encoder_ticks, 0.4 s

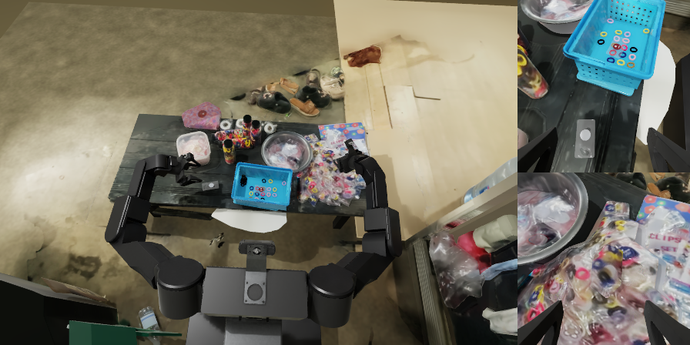R joints -47 41 27 -60 -52 32 53, 611 -355 176, 62 37 -69, 51 -86 0, 66. L joints 48 -46 -36 64 75 -73 -57, 486 266 207, 17 -77 -62, -97 -22 1, 74. Camera -99 -5 1276, 49 1 -87, 5 -100 1
1519,2517,2351,1361,1452,2413,2650,66,2599,1521,1634,2781,2899,1215,1396,74

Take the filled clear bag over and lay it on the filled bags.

1521,2523,2348,1358,1449,2413,2652,66,2599,1521,1634,2781,2899,1215,1396,74
